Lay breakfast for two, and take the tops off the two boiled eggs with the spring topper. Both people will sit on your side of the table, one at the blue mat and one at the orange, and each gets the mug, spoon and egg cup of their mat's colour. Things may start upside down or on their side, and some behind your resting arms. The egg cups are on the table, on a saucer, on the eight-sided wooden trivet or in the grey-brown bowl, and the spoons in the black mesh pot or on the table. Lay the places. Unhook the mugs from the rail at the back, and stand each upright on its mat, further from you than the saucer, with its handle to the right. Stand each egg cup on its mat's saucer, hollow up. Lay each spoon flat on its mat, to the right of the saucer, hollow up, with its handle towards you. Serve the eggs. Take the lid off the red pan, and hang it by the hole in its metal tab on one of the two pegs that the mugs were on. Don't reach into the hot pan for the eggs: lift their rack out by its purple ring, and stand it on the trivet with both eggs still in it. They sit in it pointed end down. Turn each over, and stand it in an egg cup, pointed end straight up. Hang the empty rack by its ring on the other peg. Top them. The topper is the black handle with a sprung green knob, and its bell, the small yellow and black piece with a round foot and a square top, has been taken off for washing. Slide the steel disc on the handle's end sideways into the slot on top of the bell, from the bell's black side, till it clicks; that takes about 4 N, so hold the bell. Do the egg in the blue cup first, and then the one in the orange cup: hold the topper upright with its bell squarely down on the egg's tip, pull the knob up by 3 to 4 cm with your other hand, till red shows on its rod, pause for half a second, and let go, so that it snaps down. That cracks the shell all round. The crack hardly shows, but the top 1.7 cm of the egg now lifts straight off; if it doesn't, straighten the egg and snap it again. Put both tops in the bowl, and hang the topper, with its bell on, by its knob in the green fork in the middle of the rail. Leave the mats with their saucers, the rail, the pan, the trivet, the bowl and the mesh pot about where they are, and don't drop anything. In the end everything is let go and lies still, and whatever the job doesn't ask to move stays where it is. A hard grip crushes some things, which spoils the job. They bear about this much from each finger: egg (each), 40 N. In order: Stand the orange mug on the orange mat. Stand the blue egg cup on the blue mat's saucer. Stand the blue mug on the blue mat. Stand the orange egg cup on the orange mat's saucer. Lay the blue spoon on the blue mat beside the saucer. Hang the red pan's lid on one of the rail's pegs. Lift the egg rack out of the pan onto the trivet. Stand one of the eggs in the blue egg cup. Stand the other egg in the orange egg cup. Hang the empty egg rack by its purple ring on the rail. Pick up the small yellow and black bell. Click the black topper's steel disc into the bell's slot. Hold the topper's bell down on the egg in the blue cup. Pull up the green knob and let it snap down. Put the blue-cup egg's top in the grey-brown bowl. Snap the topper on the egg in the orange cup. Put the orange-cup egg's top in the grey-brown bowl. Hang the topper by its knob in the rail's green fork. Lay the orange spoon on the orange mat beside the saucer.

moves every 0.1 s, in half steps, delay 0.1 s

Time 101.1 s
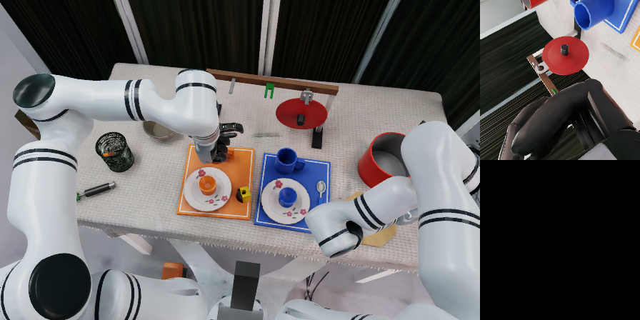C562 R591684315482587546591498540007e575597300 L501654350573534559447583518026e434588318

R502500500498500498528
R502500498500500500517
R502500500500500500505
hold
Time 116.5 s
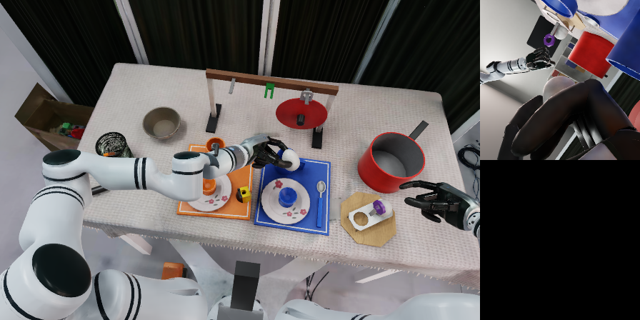C562 R599667316409491540528557577056e619579239 L533672340597511480513549586042e426622305

R524532499523496475500 L500518472528516512490
R526534498525496472500e494572442 L500518470528516512490
R524534499525496472500e488576443 L502516469530516512490
R524534497525496472500 L500518470530516512490
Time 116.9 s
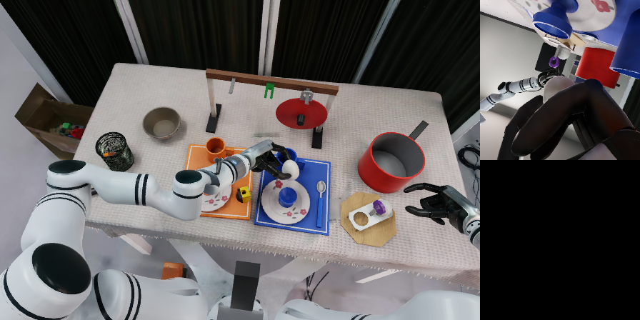C562 R604674315407504536535537586056e618592228 L533676335593525472520531593042e426626302

R524534497525494472500 L502516469530518512490e505510493
R518538498525494472500 L500520470530518514490e505508495
R514540500525494472500 L500520472530516514490
R501538504518496481500 L501520478521512509490
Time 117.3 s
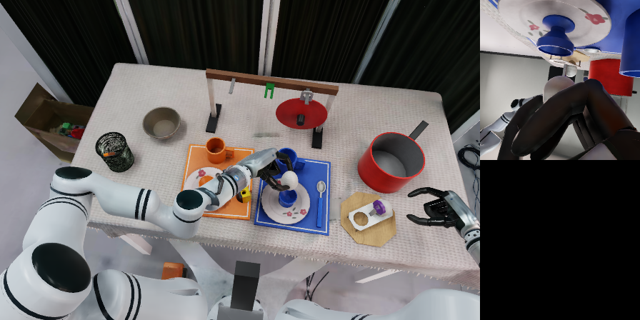C562 R609683314408519534536513592056e615606222 L533679329586540468529512595042e426628300

R489530508511498490500 L502520486513508504490
R485524508507498495500 L499518490508504503490
R491520505505498495500 L501514490506504503490
R493516505505498495500 L501512494506504503490e509496507
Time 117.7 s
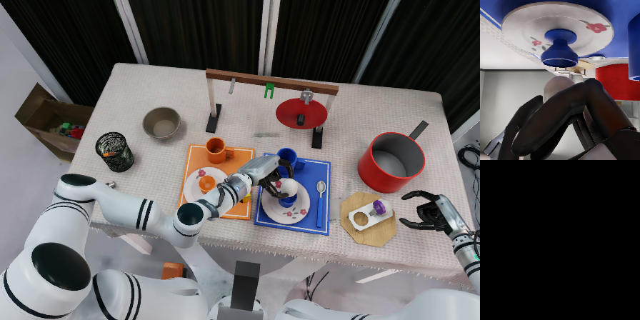C562 R608690315409524534536504593056e611616221 L533682326583546468534504594042e427631298

R493510507 L499510496504502501490e508494511
R493510505 L499508496505502503490
R495510505504498497500 L498508498505502503490
R495512505503498495500 L499508496504502501490
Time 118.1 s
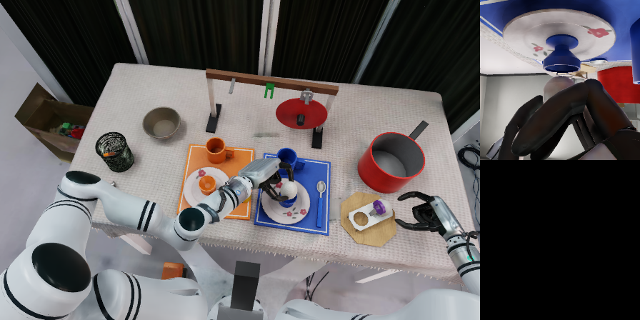C562 R607693315409525534535502594056e610619222 L533684326581549468536502593042e428630299

R493510505 L501508494504502501490
R497502505 L501506496
R499498504
R501498504
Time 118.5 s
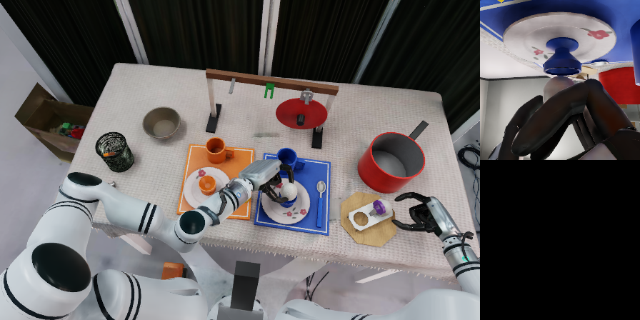C562 R606695315409526533535501594056e609621223 L533685325580550468537500593042e428631299

R501498504
R498496502
R498496502
hold
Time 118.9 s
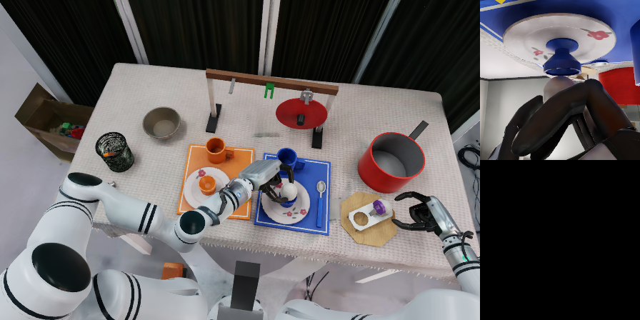C562 R606694316409526533535500594056e609621223 L533685325580550468537500593042e428631299

hold
hold
hold
L502508500
L502514502
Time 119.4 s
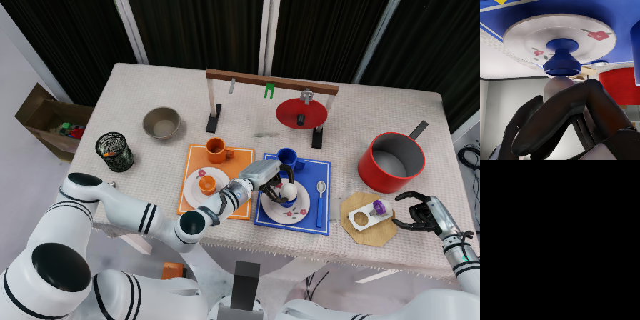C562 R606694316409526533535500594056e609621223 L533686325580550469537500593042e429631299

L504516501
L504512501
L504512499
L502512500e507496507
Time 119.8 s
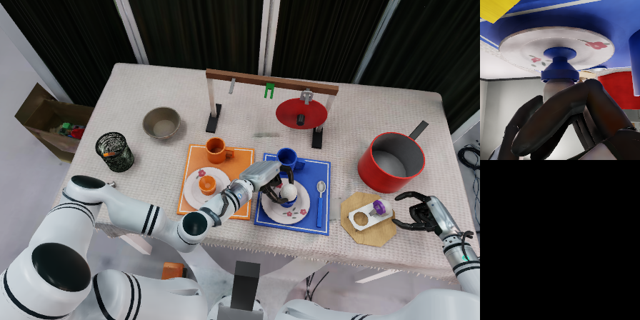C562 R606694316409526533535500594056e609621223 L534688326581550469536500593042e430632298

L500514500e507494509
L500508500500502500522
L498502502500500500522
L500500500500500500518
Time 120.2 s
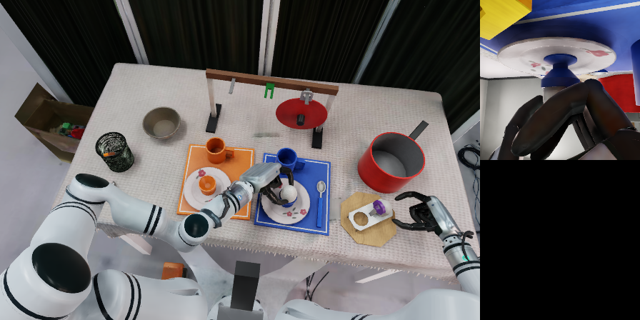C562 R606694316409526533535500594056e609621223 L534690326581550468536500593046e431632299

L500500500500500500506
hold
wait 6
R480504505502502500500
R463508511
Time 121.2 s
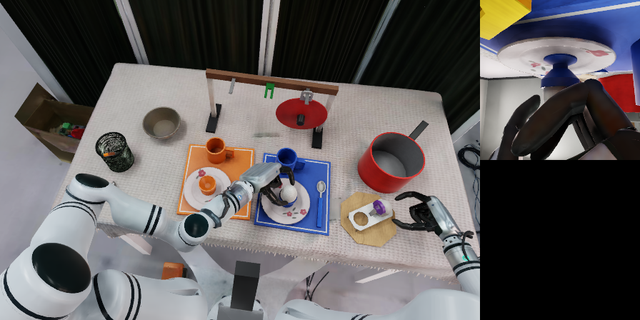C562 R605694316410526533535500594056e609622223 L534690326581550468536500593053e430632299

R461510511 L477486509
R477508507 L458476516
R486506504500504500500 L456478520
R492504503500502500460 L479488509e485478512
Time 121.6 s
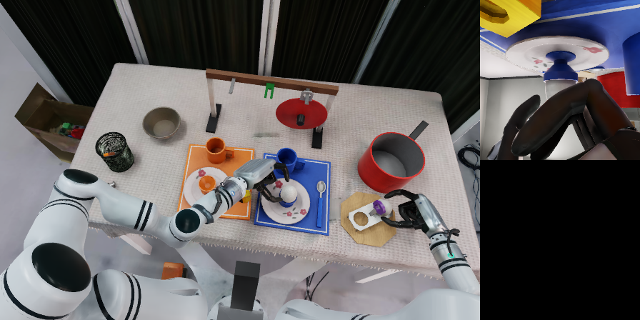C562 R599696318410526534535499594056e607624221 L529687327581550468537500593053e426629300

R498502502498502502460 L494496503e499488510
R500502500498502500462
R500502500500500500462
R500502500500500500462
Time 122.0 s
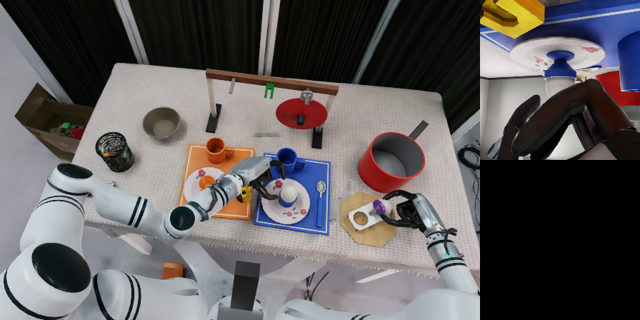C562 R599696318410527535536499593043e606624220 L527686328581549468537500593053e425626301

R498486500
R496474499
R506470499
R506484499
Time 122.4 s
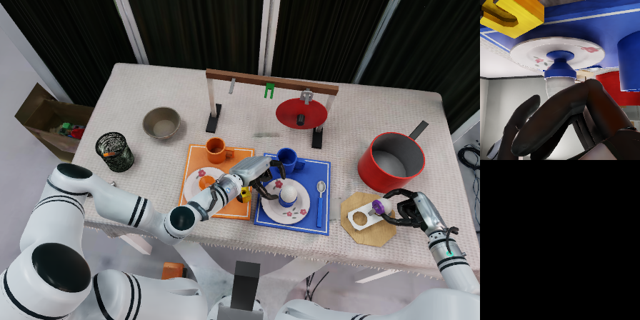C562 R598693318410526534535499594043e607622219 L527686328581550468537500593053e425626301

R504486499
R504486499
R504482501
R504484501
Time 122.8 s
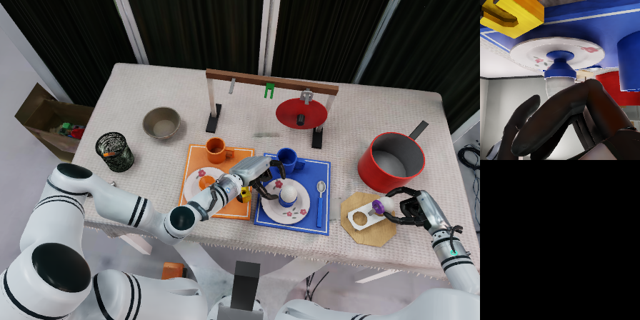C562 R598690318410526534535499594043e607620217 L527686328581550468537500593053e425626301

R504484499
R504484499
R504488499
R504494501
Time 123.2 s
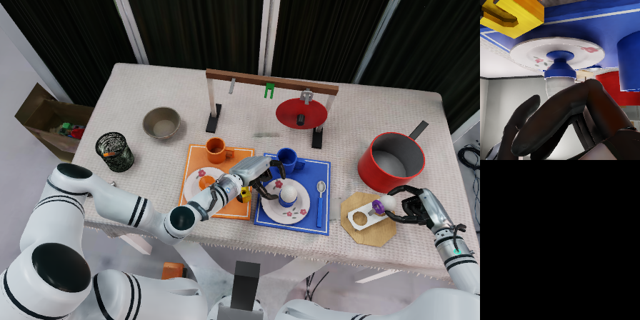C562 R598687318410526534535499594043e608618216 L527686328581550468537500593053e425626301

R504498501
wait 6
R510472497499502504490
R517444492495502509490
R523430491495502509490
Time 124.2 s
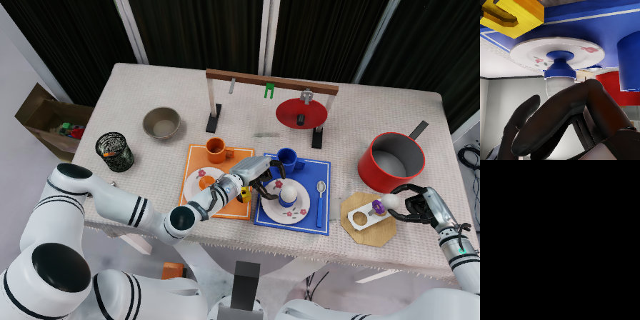C562 R599683318410525535536501593043e609615215 L527686328581550468537500593053e425626301

R515460494
R486466504493502509490
R461458511487504520490
R461450513487504522490
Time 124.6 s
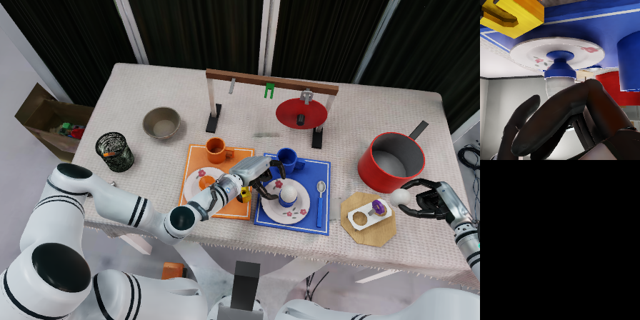C562 R599672318408519535537508592043e612605214 L527686328581550468537500593053e425626301

R459460514485504520490
R450464517485504522490
R450466517487504522490
R452468517485504522490
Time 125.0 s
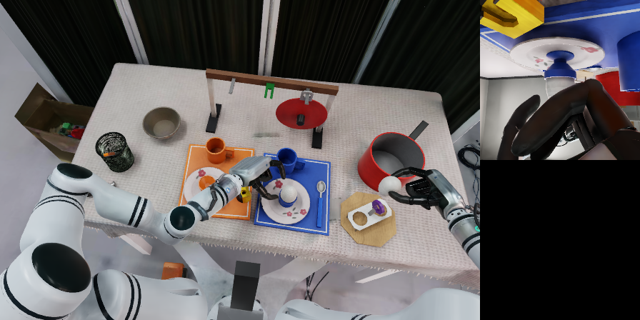C562 R590664321407508537537523590043e614599214 L527686328581550468537500593053e425626301

R446466519483504524490
R456472516487502520490
R457476514485504520490
R454474516479506527490
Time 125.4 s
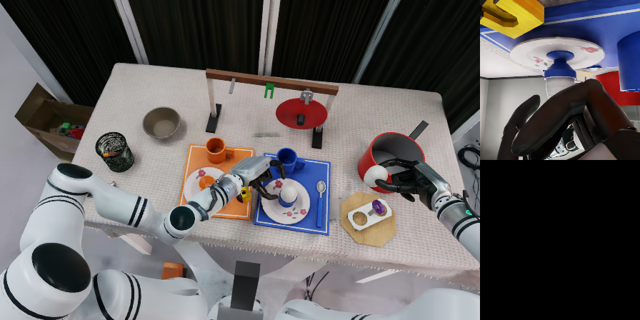C562 R580657324408497539535538585043e615596218 L527686328581550468537500593053e425626301

R448472519476504530490e522454556
R455480514474504528490e521434568
R457486510475502526490
R459486510474504528490
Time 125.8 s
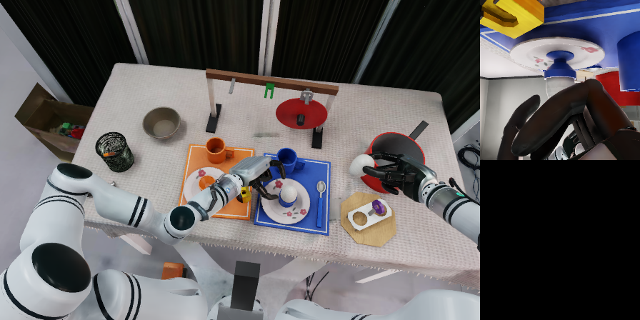C562 R571652328412485544528559576043e618588227 L527686328581550468537500593053e425626301

R461482513474504530490
R464482515474506530490
R462482515470510534490
R457482514474506530490
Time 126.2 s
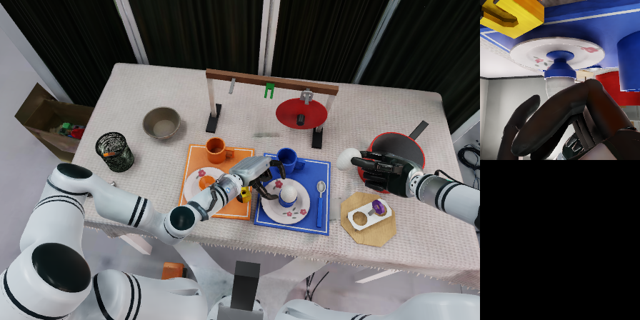C562 R563649331417477551517576563043e619580238 L527686328581550468537500593053e425626301

R457482514474506530490
R457482512474504530490
R457482512474504530490
R457482512474504530490
